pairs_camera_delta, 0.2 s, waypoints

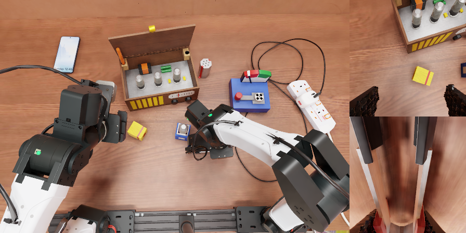R 153 98 785, 26 30 92, -9 -94 33, 40. L -160 -1 605, 8 -26 96, 99 13 -4, 65. Camera 792, 0 -32 -95

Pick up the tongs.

R: position x=-8 y=-14 z=-10 rotation rx=-0.1 ry=+0.2 rz=-0.3 grip=+39 | L: position x=+0 y=+0 z=+0 rotation rx=+0.2 ry=+0.4 rz=-0.4 grip=+1
